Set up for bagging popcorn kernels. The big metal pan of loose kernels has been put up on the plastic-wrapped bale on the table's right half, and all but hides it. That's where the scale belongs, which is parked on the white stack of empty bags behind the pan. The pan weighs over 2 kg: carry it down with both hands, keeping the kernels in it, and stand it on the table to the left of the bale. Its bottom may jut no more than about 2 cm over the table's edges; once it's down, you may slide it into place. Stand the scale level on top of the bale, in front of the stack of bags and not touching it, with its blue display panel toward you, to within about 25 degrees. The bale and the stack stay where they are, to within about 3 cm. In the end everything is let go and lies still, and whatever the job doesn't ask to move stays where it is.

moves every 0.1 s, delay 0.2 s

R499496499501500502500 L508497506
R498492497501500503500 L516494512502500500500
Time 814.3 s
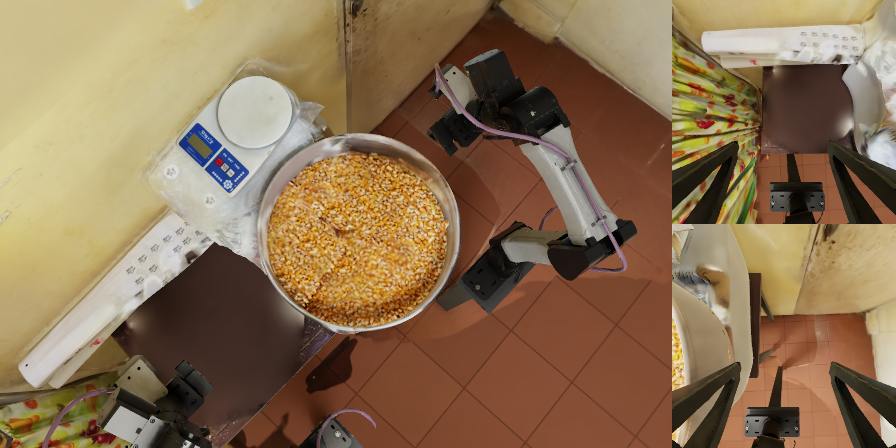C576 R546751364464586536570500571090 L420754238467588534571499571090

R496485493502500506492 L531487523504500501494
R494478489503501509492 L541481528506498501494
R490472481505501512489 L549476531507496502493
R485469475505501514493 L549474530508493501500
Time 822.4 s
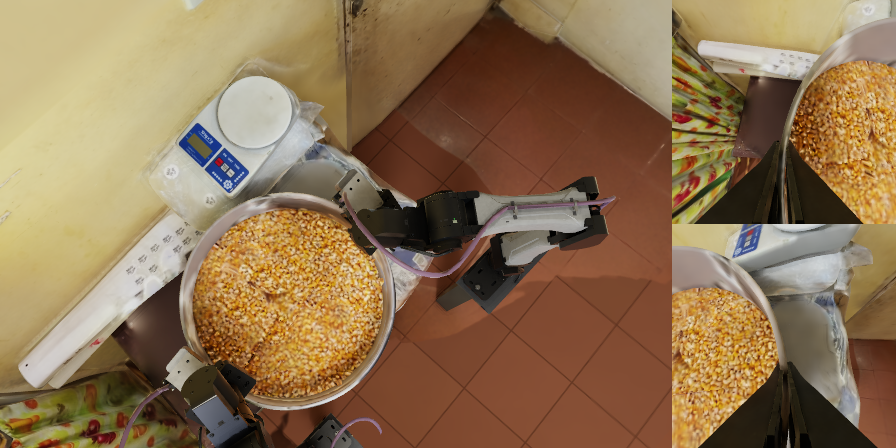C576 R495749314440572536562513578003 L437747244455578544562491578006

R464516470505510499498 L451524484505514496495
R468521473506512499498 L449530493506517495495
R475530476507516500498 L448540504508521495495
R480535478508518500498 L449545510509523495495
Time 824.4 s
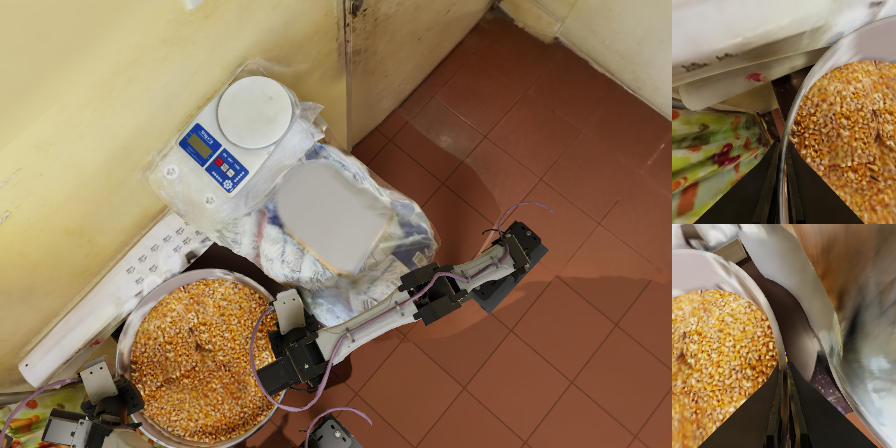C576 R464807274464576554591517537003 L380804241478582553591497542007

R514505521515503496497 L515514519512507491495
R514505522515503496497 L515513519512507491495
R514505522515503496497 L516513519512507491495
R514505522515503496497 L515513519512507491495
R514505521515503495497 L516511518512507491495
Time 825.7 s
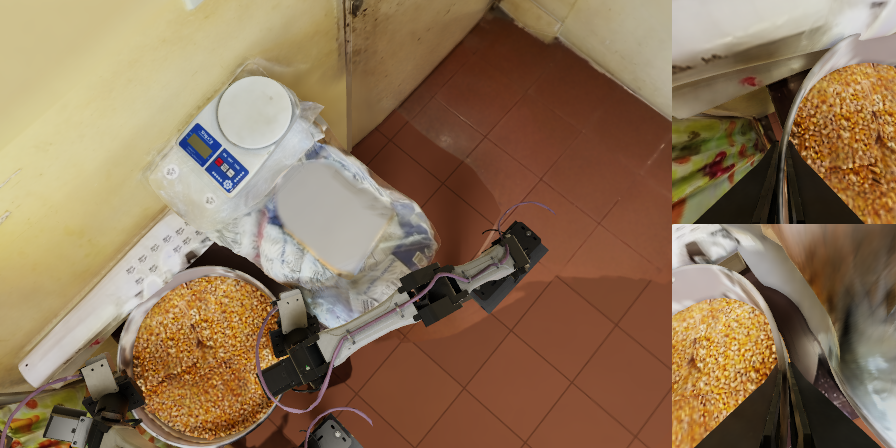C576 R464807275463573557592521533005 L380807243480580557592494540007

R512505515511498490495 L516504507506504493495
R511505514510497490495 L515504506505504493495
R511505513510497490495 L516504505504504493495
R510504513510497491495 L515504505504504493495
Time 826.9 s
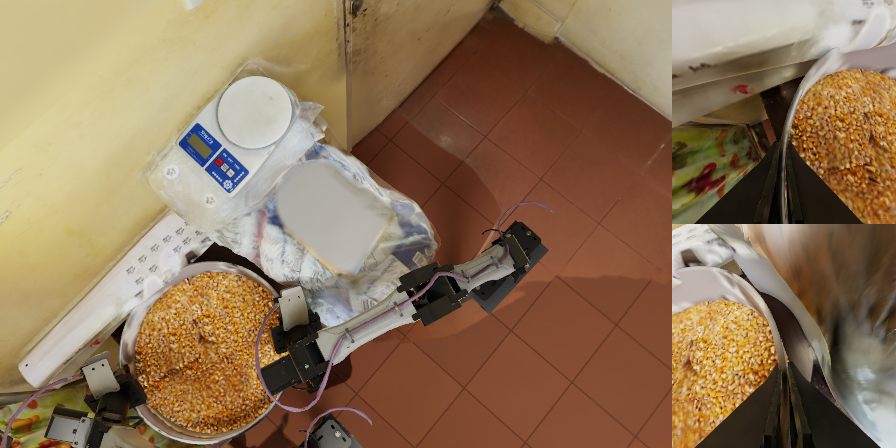C576 R465806277465571561593518533005 L381807246484575564592489537006

R507504505505497493523 L509503499499501497523
R506504504505497494523 L509503499498501497523
R506506500501498494516 L506502498498501498517
R503508489491499496500 L497498497
R503508487488500497500 L497498497
R504508487488501497500 L497498497
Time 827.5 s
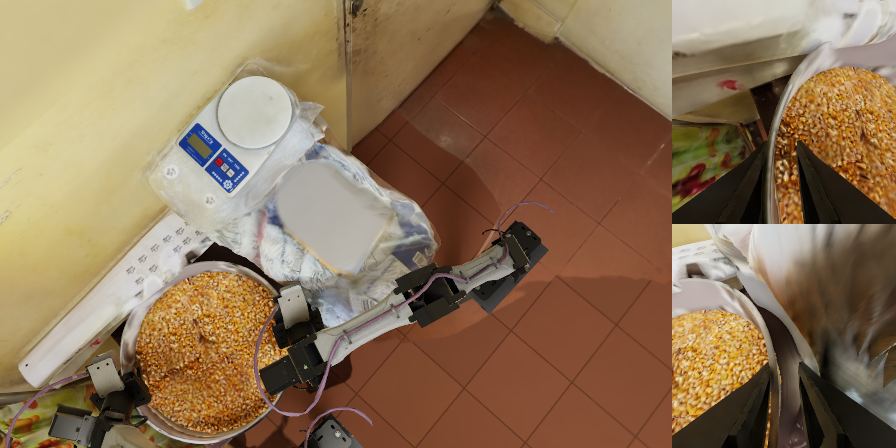C576 R466805282465562570592510538026 L384808246488576564592484536028

R504496485489498498500 L498487496
R505485484491495498500 L499475495
R505464483495489498505 L501459493
R505445483498484498505 L503445493
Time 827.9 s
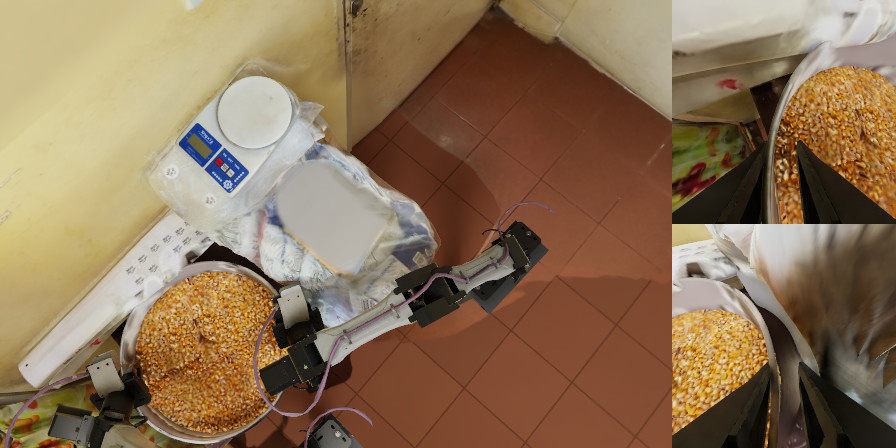C576 R466805282465562570592509538026 L384808246488576564592484536028

R503431486503478498506 L507432492501500504510
R500427488506474498500 L511426491502500504510
R497436491509472496506 L516425490503501504516
R492445491511470496500 L516430488502500505511
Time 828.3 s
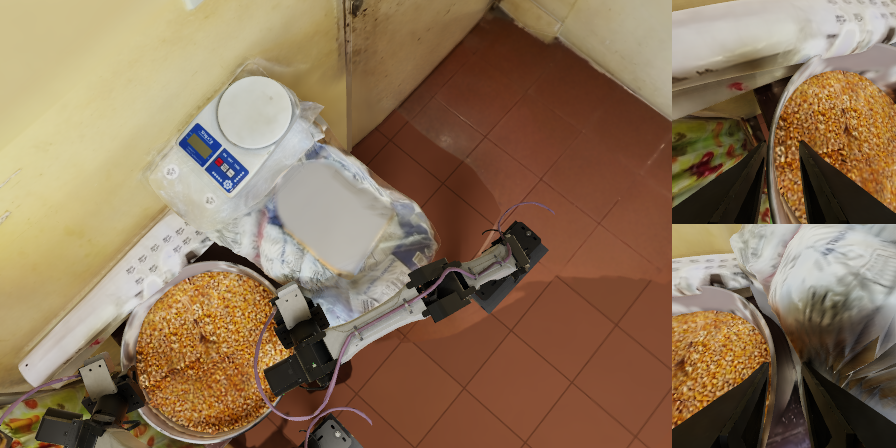C576 R468793283459558571586499551033 L386796244490579561592483536035

R489451491512470495505 L514441487502500504512
R487450493513470495500 L512448486501499504507
R483447496514472495500 L504464490501499505500
R481447498514472496500 L499477493501499506500
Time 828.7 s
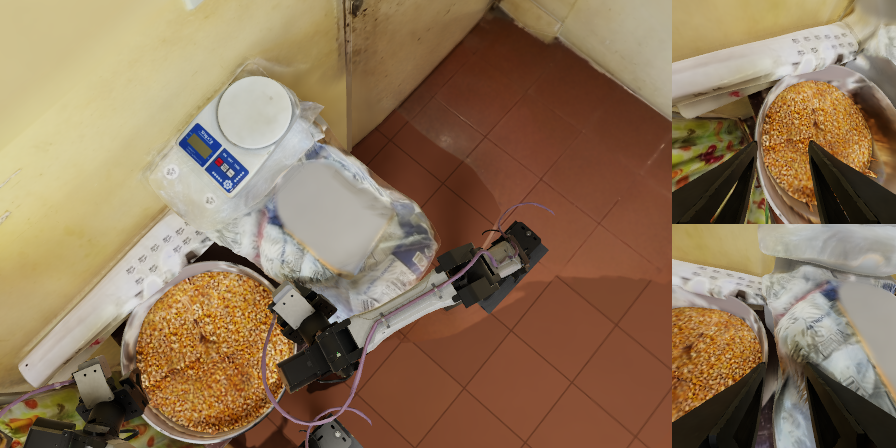C576 R469780285449551569572481567039 L392779243492578562592482535051

R478451503516475495505 L495485495502500507500
R477456506517477493505 L491486496502499508500
R473459507518479493500 L489486496502499509500
R473462508519481493500 L488486497502499509500
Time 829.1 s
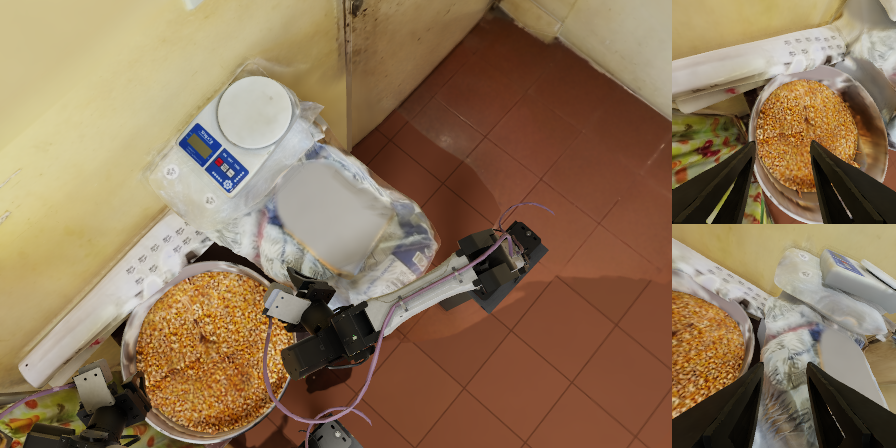C576 R467768290440542568548451573044 L396774241495579562591479535054

R473464511520482493500 L488487498502499509500
R472463512521484494500 L490489500502500508500
R471461513521484495500 L493492501501500506500
R470459513521485496500 L495496500501500503500
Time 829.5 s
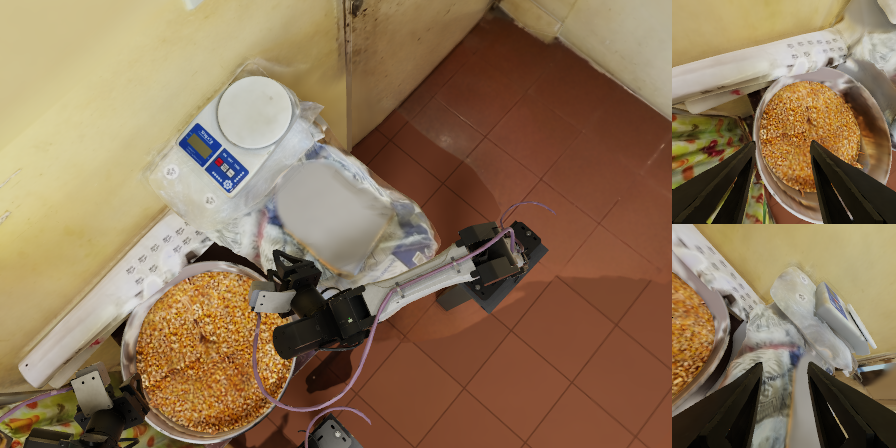C576 R462764297439534572527424559045 L395772240491578562592482536054

R468460514521486496500 L497499500
R467460516522488497500
R464465517521491496500
R462473518521495494500
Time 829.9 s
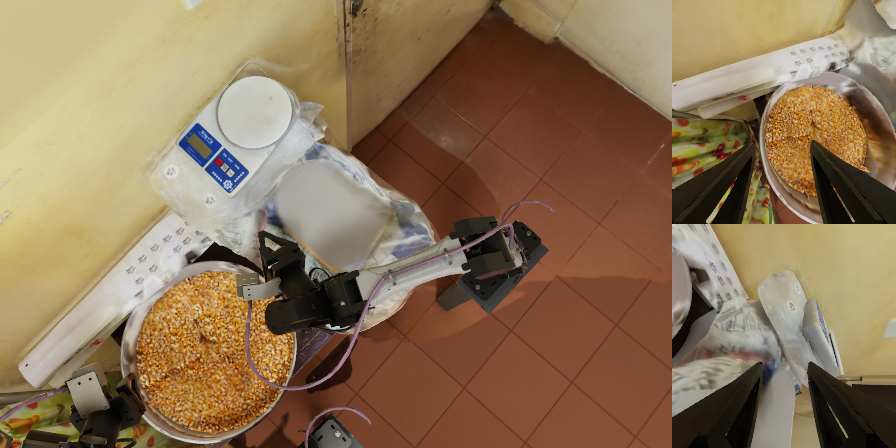C576 R456760307440524576507407535045 L393770240488577563593486535054

R462481514519497494500
R463481511516497496500
R472475502509494503500
R478470494502492509500
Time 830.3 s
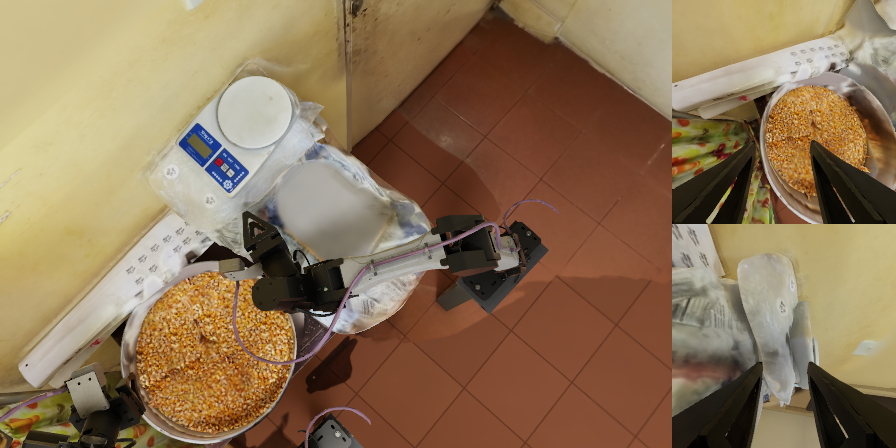C576 R450760317447514584489401510045 L393770240487576563593486535054

R482468489498491513500
R482470487496490514500
R482474487495489515500
R482476486495489514500
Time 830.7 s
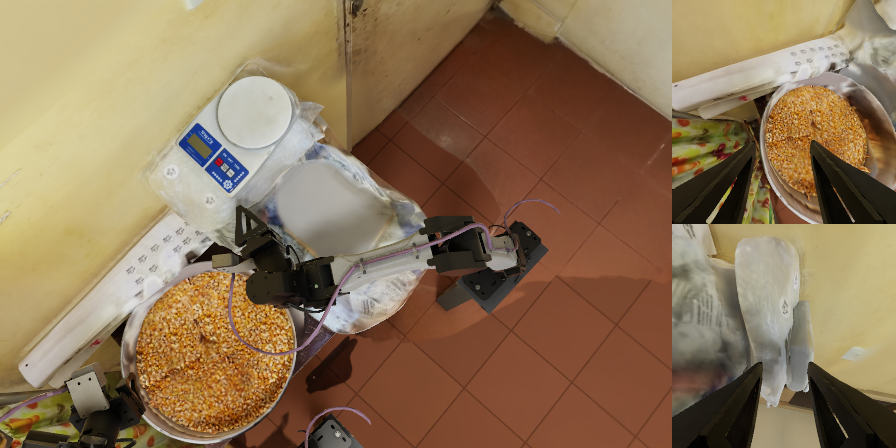C576 R448760319451511586481402501045 L393770240488576563593486535054

R482479487494489514500
R484482489495490512500
R488488492496491509500
R491493493497493506500
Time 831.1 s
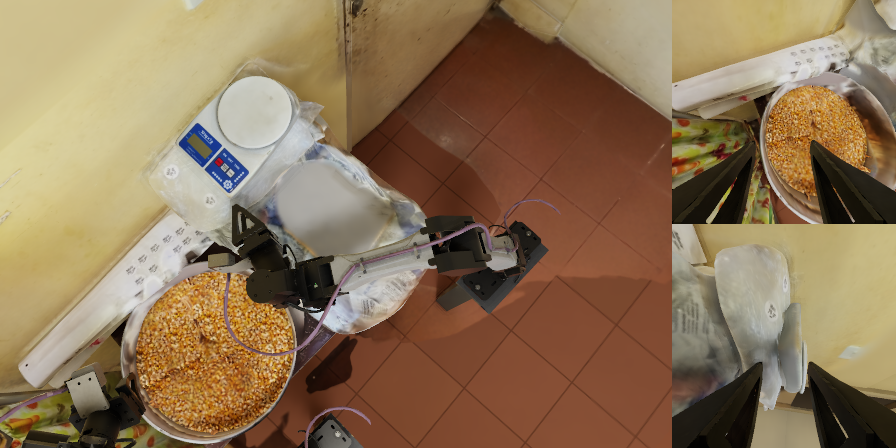C576 R446756319448509585487401502045 L393770240488576563593486535054

R495496495498495503500
R498498497
hold
R502498500
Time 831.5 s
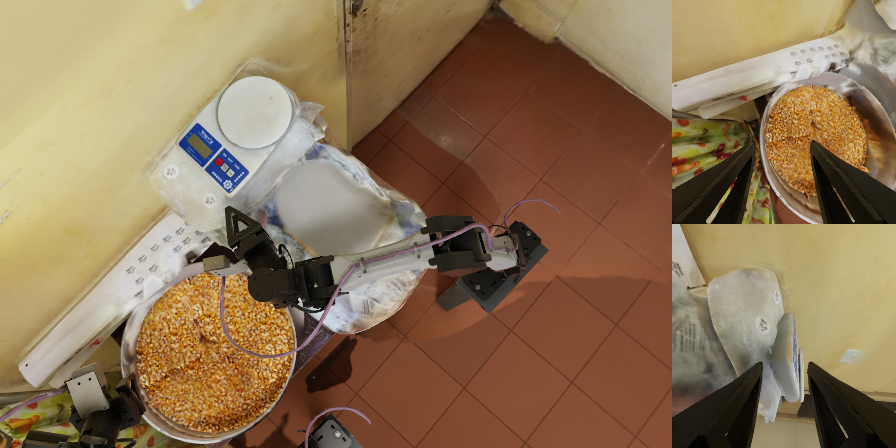C576 R443754317442508581493400504045 L393770240488576563592486535054

R502499500
R503498501
R503498501
R503498501
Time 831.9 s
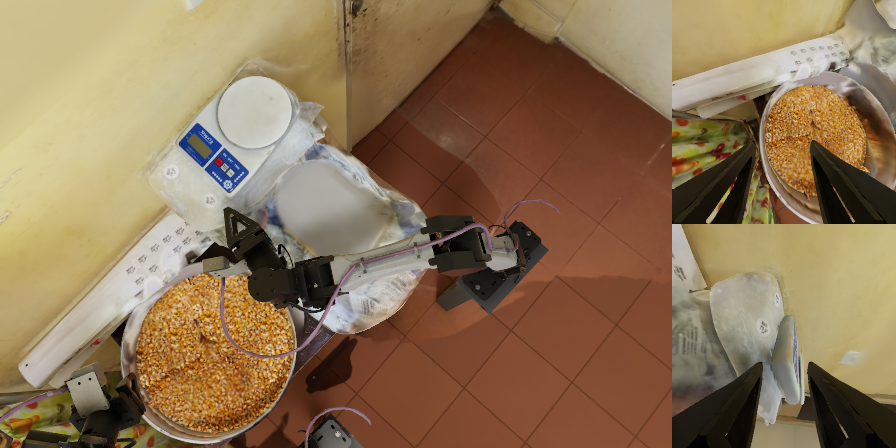C576 R443754317441508581493400505045 L393770240488577563592485535054

R502499501
R502499501
R502500501
hold
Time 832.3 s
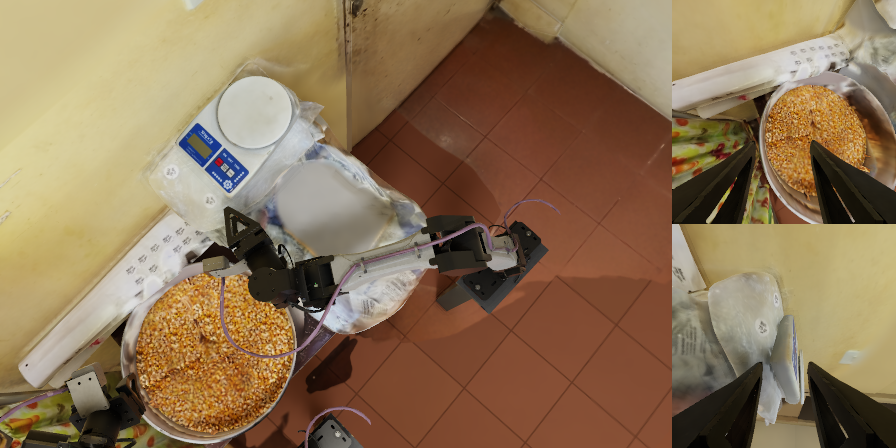C576 R443754317441508581494400505045 L393770240488577563592485535054

hold
hold
hold
R493502507500504499483
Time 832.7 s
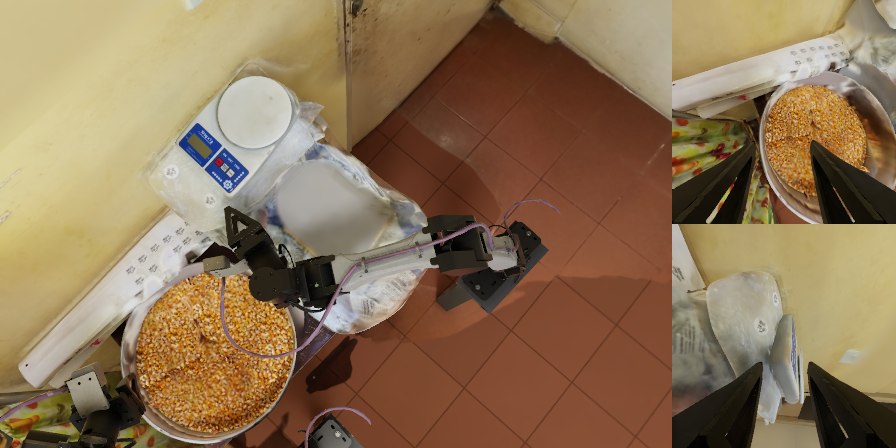C576 R443753317441508581494400505045 L393770240488577563592485535054

R486504513500507499483
R477504520500510500469
R471515525501512498477
R483526526501508495484
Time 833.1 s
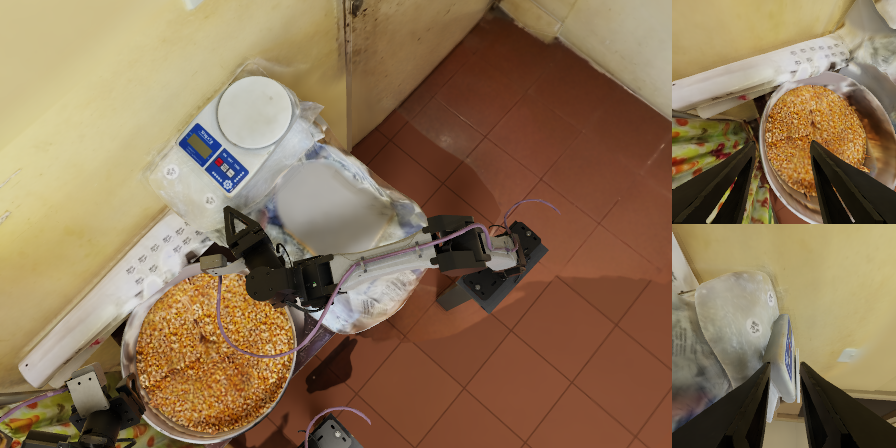C576 R443751317443507582495400506029 L393770240488577563592485535054

R498529523502504493500
R510523513501498494500
R515510505501493497500
R517491501500490502500
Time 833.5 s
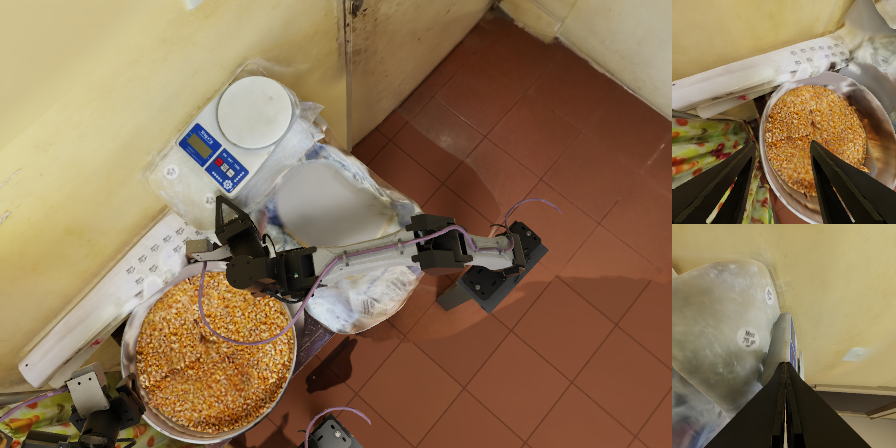C576 R438755324450508586494400506000 L393770240488577563592485535054

R517480501499489506500
R515480501499488507500
R513488502500488505500
R512495503500488503500
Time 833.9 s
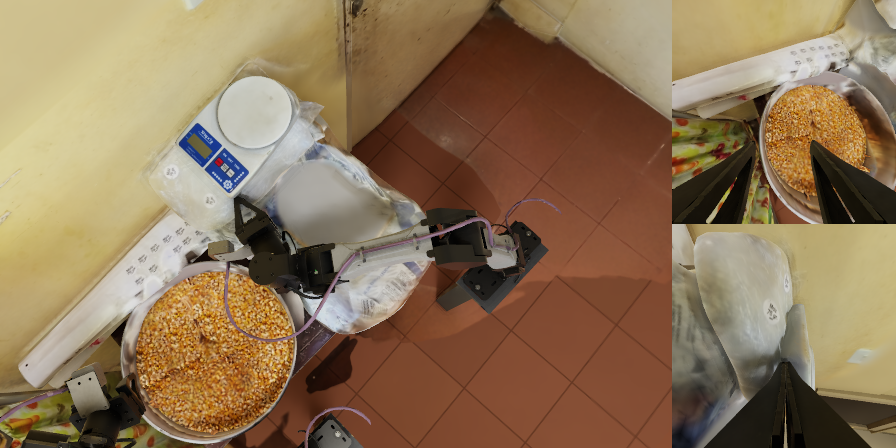C576 R446757325444510582490401505000 L393770240488577563592485535054

R511497503500488502500
R512496503500488502500
R512493503501487503500
R512492502501487503500
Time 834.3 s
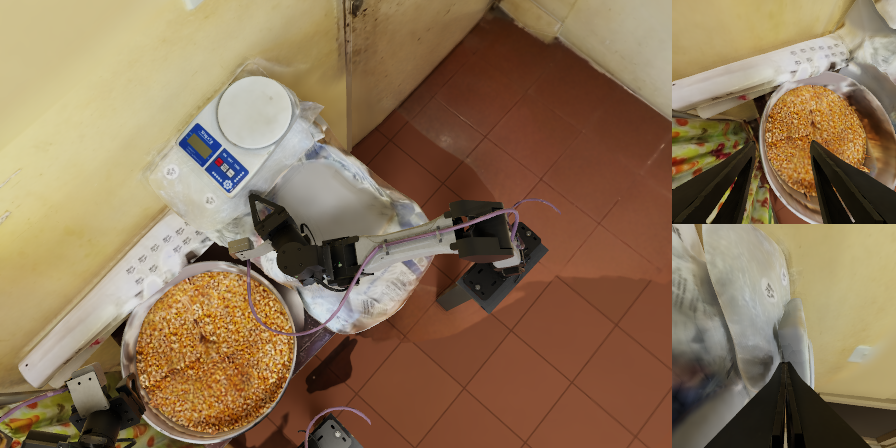C576 R453757326436510576490401505000 L393770240488577563592485535054

R511493500501487503500
R507493494501483503520
R505494489501479503520
R499494491501475502540
